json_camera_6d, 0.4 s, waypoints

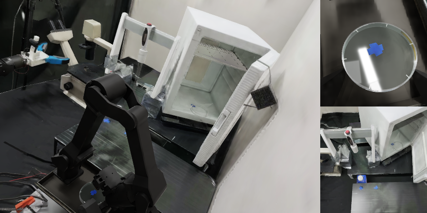R -180 286 659, -64 36 68, 62 -27 73, 82. Camera 616, 28 -79 -54
{"arm": {"position": [-0.180, 0.286, 0.659], "rotation": [-0.448, -0.892, 0.056, 0.623, -0.267, 0.735], "gripper": 0.082}}

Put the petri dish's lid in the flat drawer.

{"arm": {"position": [-0.180, 0.290, 0.661], "rotation": [-0.447, -0.893, 0.055, 0.624, -0.267, 0.735], "gripper": 0.086}}
